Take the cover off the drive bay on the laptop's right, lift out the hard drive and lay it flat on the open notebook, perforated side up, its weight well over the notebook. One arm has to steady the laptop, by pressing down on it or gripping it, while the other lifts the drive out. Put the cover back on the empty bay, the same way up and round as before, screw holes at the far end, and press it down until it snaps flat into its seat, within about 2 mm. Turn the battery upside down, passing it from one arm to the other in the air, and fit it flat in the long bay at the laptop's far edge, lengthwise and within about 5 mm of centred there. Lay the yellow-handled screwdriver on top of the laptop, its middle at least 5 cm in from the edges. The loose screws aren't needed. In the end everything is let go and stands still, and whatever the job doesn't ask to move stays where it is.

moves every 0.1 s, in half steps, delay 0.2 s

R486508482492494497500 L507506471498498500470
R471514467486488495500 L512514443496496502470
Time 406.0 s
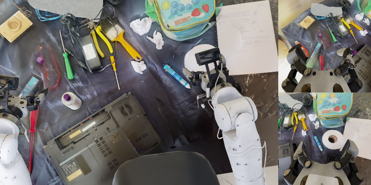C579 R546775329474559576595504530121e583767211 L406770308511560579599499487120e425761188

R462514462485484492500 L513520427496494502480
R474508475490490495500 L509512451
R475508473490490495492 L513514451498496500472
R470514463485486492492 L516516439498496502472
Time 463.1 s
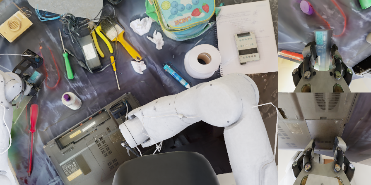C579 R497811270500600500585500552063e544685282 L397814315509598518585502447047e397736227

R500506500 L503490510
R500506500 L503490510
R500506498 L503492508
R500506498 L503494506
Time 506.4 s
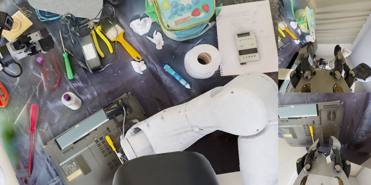C579 R488785272483596522587504549030e549666277 L432739339589505546508400495066e392723234

hold
hold
hold
hold
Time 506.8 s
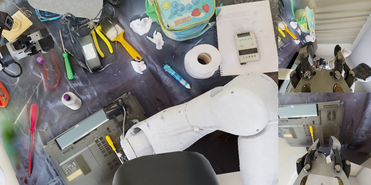C579 R488785272483596522587504549030e549666277 L432739339589505546508400495066e392723234

done
